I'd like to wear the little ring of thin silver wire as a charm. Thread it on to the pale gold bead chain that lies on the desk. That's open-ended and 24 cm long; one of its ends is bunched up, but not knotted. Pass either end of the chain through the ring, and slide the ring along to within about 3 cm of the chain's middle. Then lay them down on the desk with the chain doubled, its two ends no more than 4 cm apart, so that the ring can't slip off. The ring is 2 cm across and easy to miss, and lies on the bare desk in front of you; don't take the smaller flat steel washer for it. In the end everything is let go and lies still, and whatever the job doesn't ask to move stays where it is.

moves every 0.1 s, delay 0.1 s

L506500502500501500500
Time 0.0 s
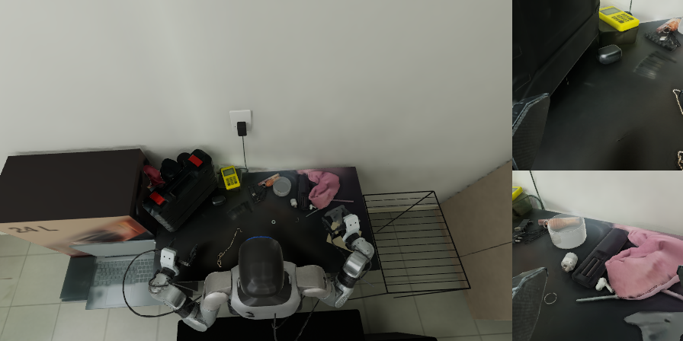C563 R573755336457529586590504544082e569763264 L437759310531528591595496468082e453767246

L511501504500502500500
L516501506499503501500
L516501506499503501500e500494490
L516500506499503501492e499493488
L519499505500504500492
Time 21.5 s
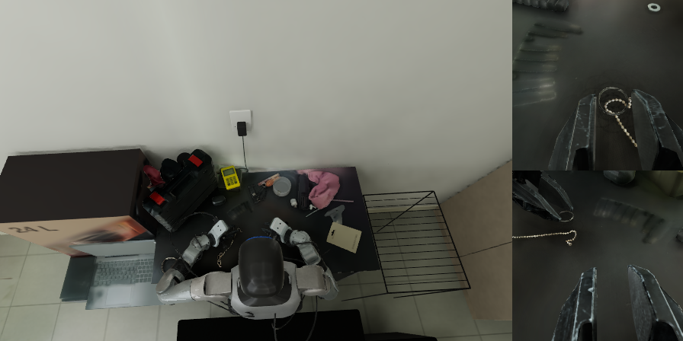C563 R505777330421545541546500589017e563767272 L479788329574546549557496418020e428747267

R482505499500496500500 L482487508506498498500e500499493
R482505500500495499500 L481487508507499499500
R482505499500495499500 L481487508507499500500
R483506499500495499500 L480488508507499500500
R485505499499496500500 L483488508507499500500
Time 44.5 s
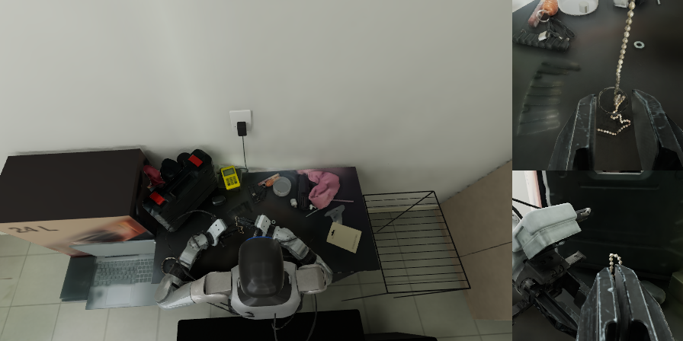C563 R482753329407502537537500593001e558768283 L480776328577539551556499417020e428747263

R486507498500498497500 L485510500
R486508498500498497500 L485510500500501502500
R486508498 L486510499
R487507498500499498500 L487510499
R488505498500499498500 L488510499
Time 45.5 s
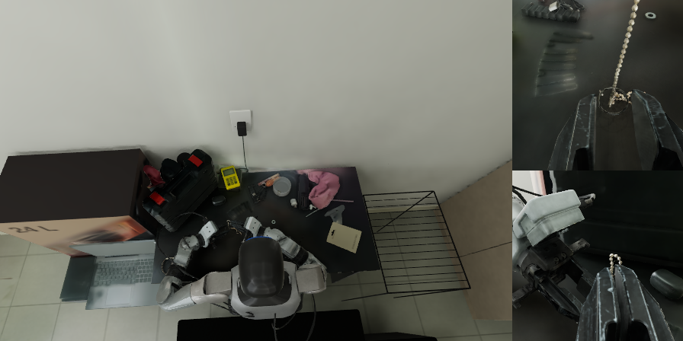C563 R474760329407510534534500594001e554769286 L471783327577541549554499416020e429749262

R492500498 L494507499
R492500498501499500500 L494506498500501502500
R493498499 L495506498
R493498499501499500500 L495506498
R494498498 L495506499
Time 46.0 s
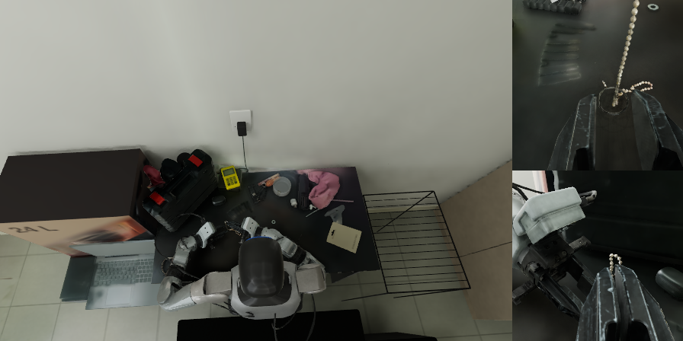C563 R472762329406512533534500594001e552769287 L469784327577541549554500416020e429750262

R493497498 L496505499
R493498498501499500500 L496505499
R493498498 L495505498
R493498498501499500500 L495506499
R493498498 L495506499
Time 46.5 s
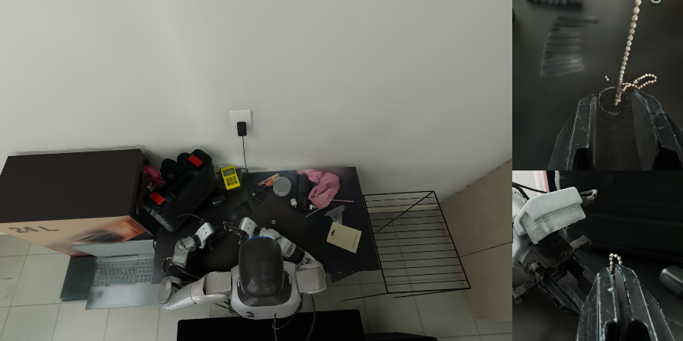C563 R470764328406514533533501594001e551769287 L467786327577541549553500416020e430750262

R493497499501499500500 L495506499
R493498499 L495506498499501501500
R495498498 L497504498
R496497498 L498503498
R497495498 L499502498
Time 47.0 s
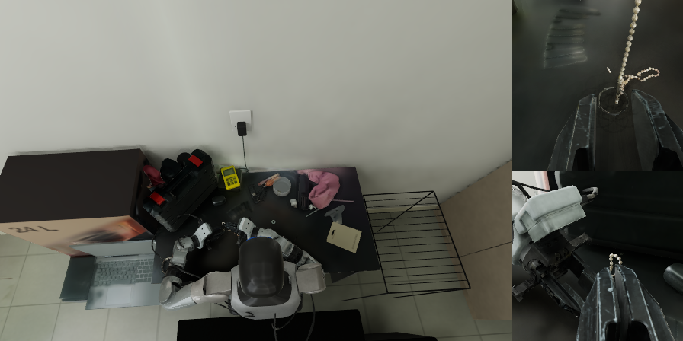C563 R469765328406515532533501595001e550769288 L466787327577542548553500415020e430751263

R497495499 L499502499
R497494498 L499502499
R497494498 L499502499
R498494499 L500502499
R498495499
R499497499
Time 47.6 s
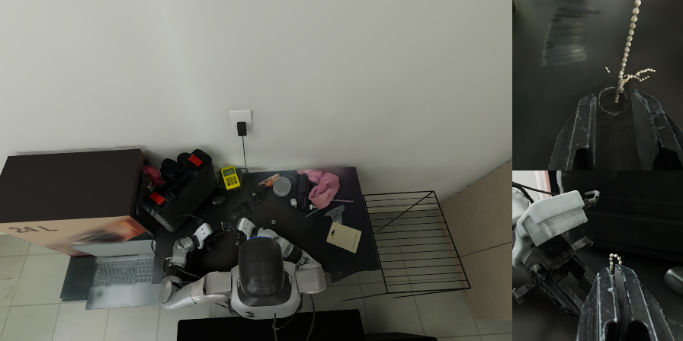C563 R468764328406513532532500595001e550769288 L466788327577543547553500415020e430751263

hold
hold
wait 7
R502505505499500497500 L500502500
R503509509499500495500 L500505500
R503508509499500496500 L500504500
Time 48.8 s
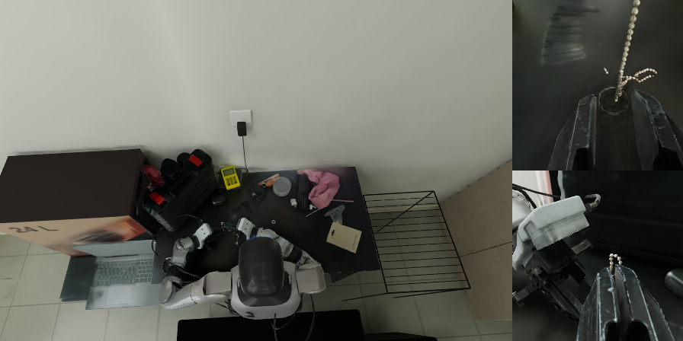C563 R468764328406514532532499595001e549769288 L466788327577542548553499415020e430751263

R504510510498501496500 L500504500
R505509512497501496500 L500503500
R506511515497501495500 L500504500
R506511515496501495500 L500504500
R506510514497501496500 L500504500
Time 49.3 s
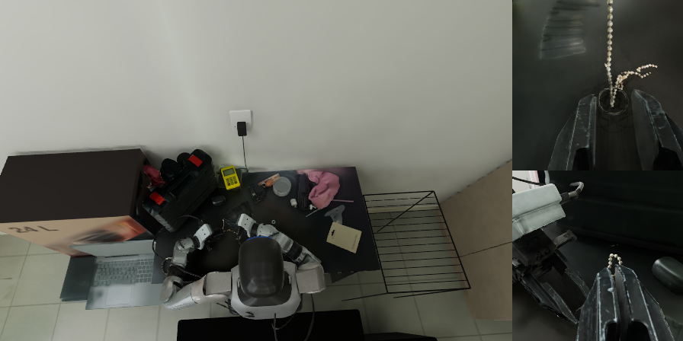C563 R470768334408522533533499594001e549768292 L466790327577543548553500415020e431753263

R506511513497501496500 L500503499
R506512514497501495500 L500503500
R506512514497501495500 L500502500
R506512515497502495500 L500502500
R506512515497502496500 L500502499
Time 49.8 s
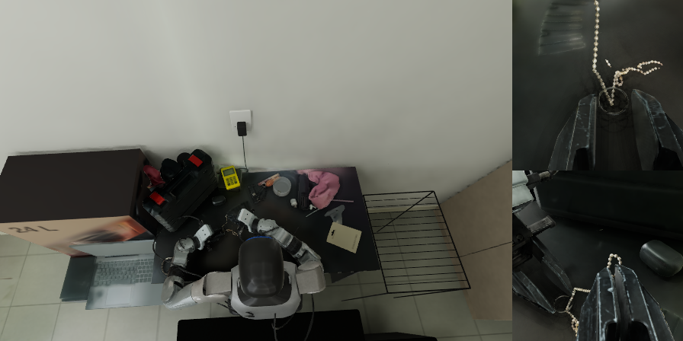C563 R472773339410530533534499594001e549766295 L465792327577543548553500415020e431754263

R505510513497501497500
R505510512497501497500 L501501500
R504509512498501497500
R505510514498501496500 L501501500
R505511514498501496500
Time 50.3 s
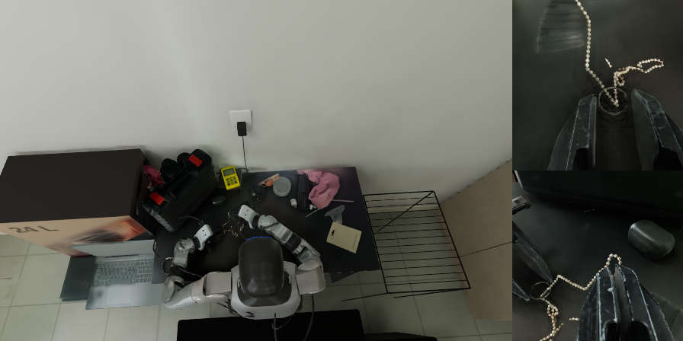C563 R473778343413537533535500594001e548765297 L466792326577543547553500415020e431754263

R505511514498502496500
R504509512498502497500
R503509511499501497500
R503510511499501497500
R504512512499502496500
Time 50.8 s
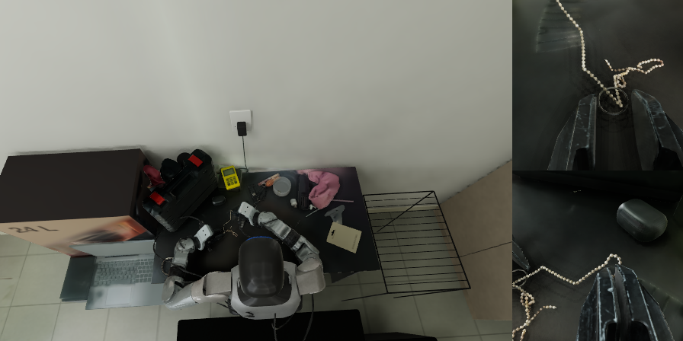C563 R475784347416543533537500593001e547764300 L466792326577543547553500415020e431754263

R503512510498501496500
R505511503498501495500
R506510497498501495500
R506506497499501496500
R504504495
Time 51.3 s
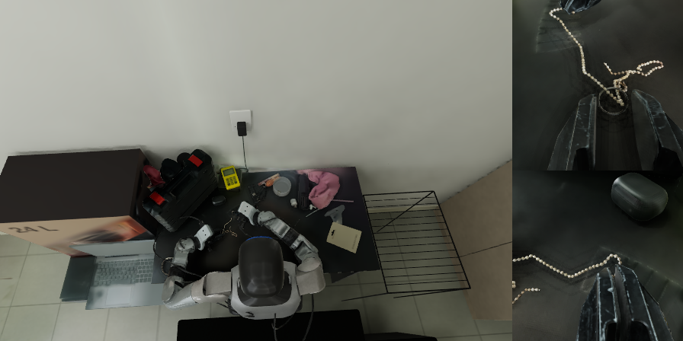C563 R476789347419549532538501593001e547764300 L466792326577543547553500415020e431754263

R502502494
R501501491
R501500492
R501500493
R499500495
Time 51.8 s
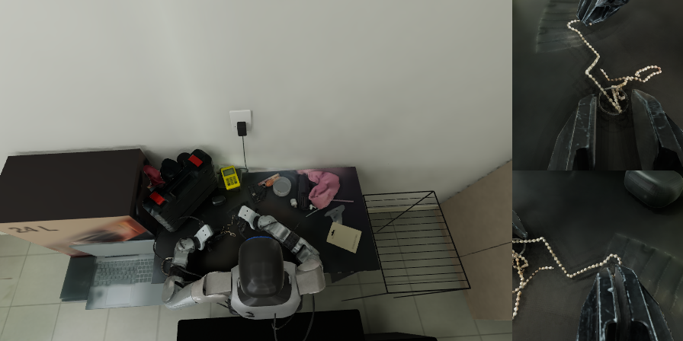C563 R476790343420550532538501593001e548765298 L466792326577543547553500415020e431754263

R499501496
R498501496
R497500496
R497500497
R498500497
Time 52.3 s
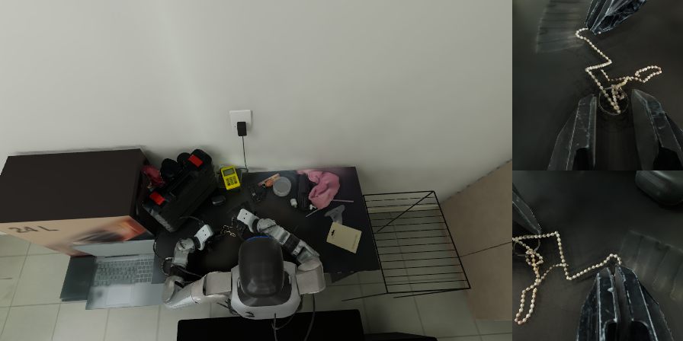C563 R475791341420550533538500593001e548766296 L466792326577543547553500415020e431754263

R498500497
R498500496
R498500497
R498500498
R498500498
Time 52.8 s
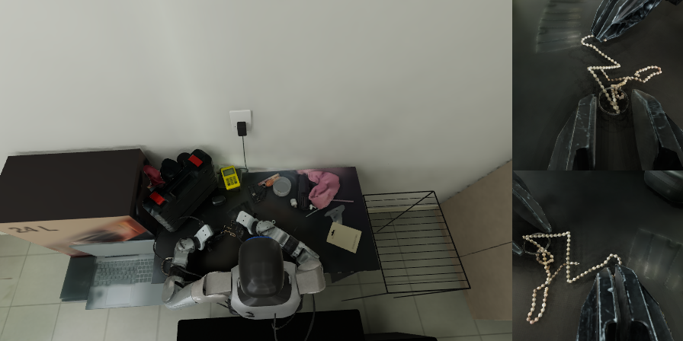C563 R474791339420550533538500593001e548767295 L466792326577543547553500415020e431754263

R497500498
R497501497
R497501497
R498501497
R498499499
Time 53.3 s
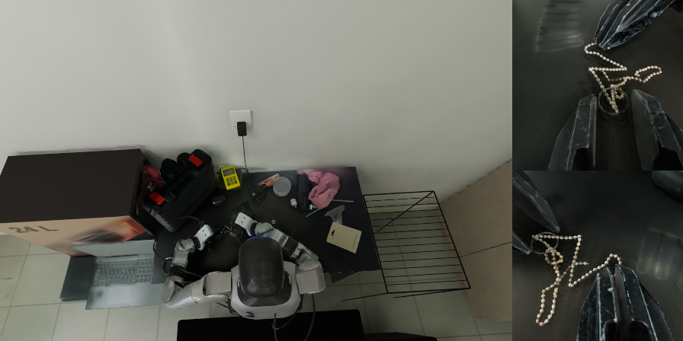C563 R473792337420550533538500593001e547767294 L466792326577543547553500415020e431754263

hold
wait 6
R499500501 L498501499
R498500500 L497502499
R497501500 L497503498
R498501500 L497503498
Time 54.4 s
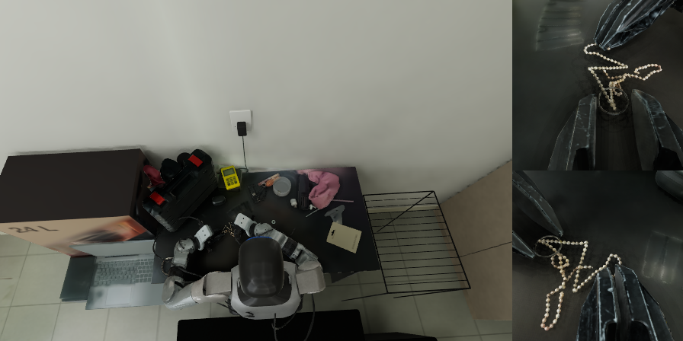C563 R472791337420550533538500592001e547767294 L465793326577543547553500415020e432754263

R497501500 L496503498
R498501500 L497503498
L498502499
hold
hold
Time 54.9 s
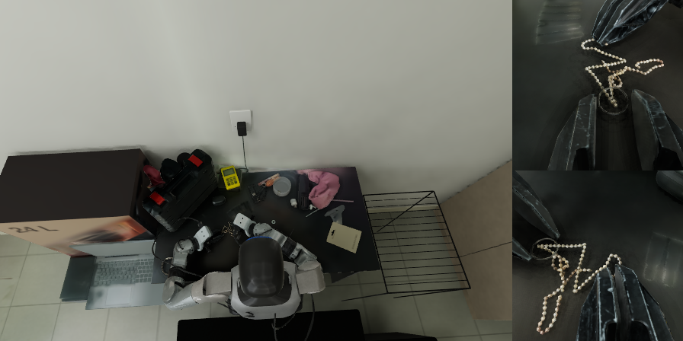C563 R472792337420550533538500592001e546767294 L464794326577542547553500415020e432754263

hold
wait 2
R500500500500500500514 L500500499500500500514
R500500500500500500509 L500500499500500500514
L500500499500500500509
hold
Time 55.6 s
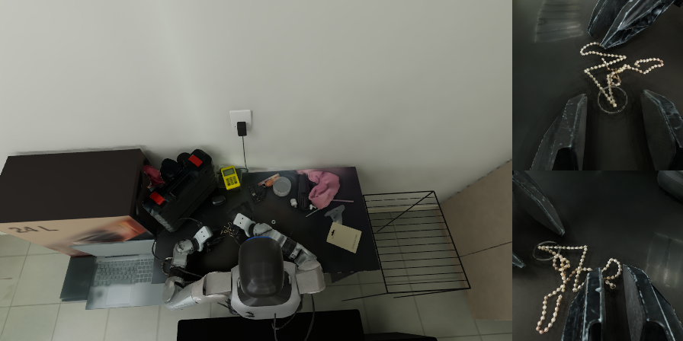C563 R471792337420550533538500592011e546767294 L464794325577543547552500415033e432754263

hold
hold
hold
R501496500 L498497500
R501493499 L496495499
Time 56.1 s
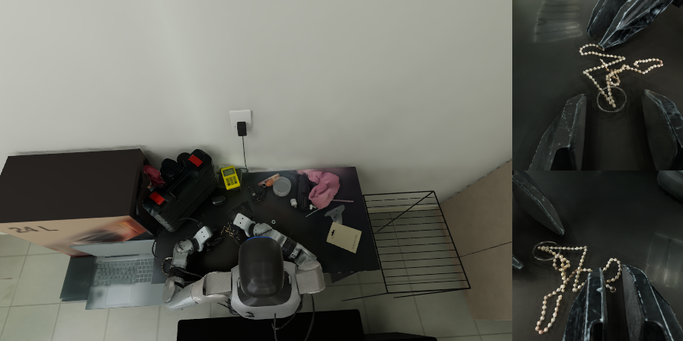C563 R471792337420550533538500592010e546767294 L464794325577543547552500415033e432754263

R503488499 L494492497
R504485499 L492489497
R505483498 L491487497
R506483496 L492486498
R508484496 L492484498
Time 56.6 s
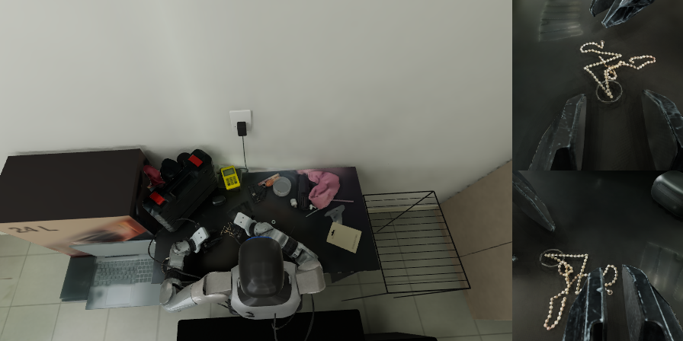C563 R473786336420550533538499593010e547767295 L461790323577544547552500415033e430751261

R509485496 L492483498
R510486495 L492483498
R509489496 L493485499
R510490495 L493485499
R511490494 L493485499
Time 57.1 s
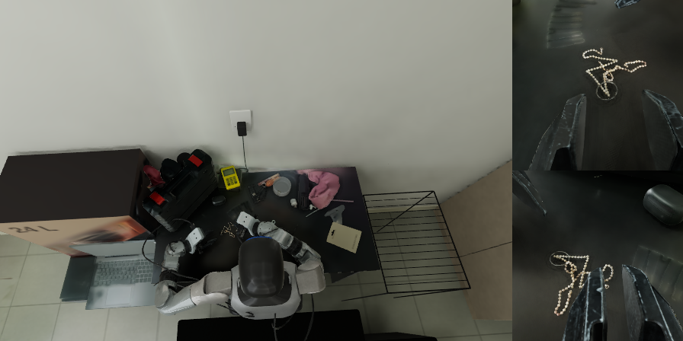C563 R476780335420550533538499593010e550766295 L458785321577543547552500415033e428746259

R513489494 L493484499
R513489493 L493484499
R513490494 L493484499
R509494495 L495488501
R505498497 L497492502
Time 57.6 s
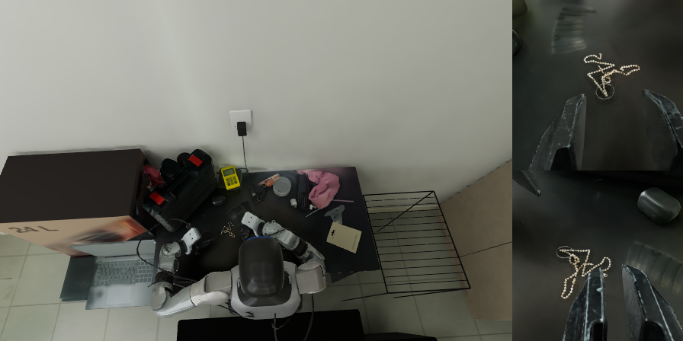C563 R481775333420550534538499592010e552766295 L456779320577543547552500415033e427742257

R502501498 L498496502
R502502499 L498498501
R501502499 L498499501
R501502499 L498499501
L499499501
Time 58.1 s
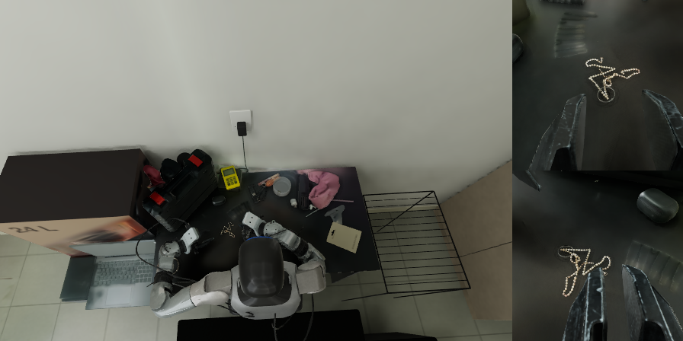C563 R481775333420550534538499592010e553766294 L456779320577542547552500415033e427742257

hold
hold
hold
hold
hold
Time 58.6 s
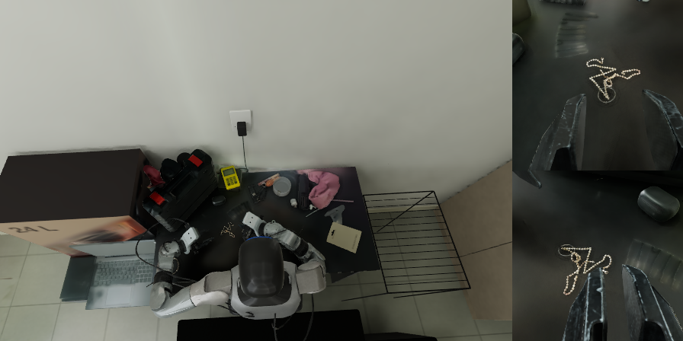C563 R482775333420550533538500592010e553766294 L456779320577542547552500415033e427742257

hold
hold
hold
hold
hold
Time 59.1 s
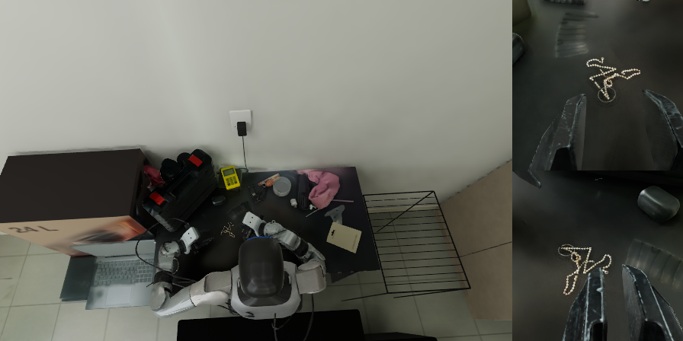C563 R482775333420550533538500592010e553766294 L456779320577542547552500415033e427742257

hold
hold
hold
hold
hold
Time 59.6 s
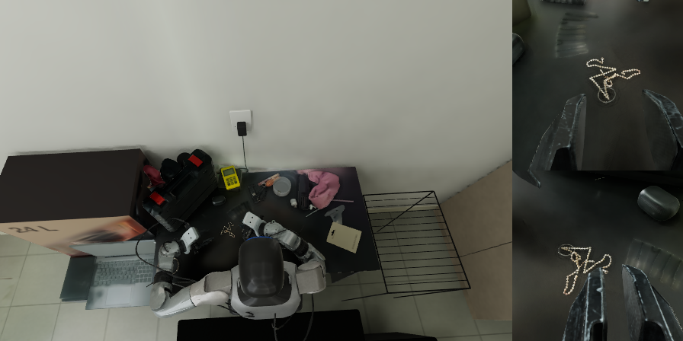C563 R482775333420550533538500592010e553766294 L456779320577542547552500415033e427742257

done
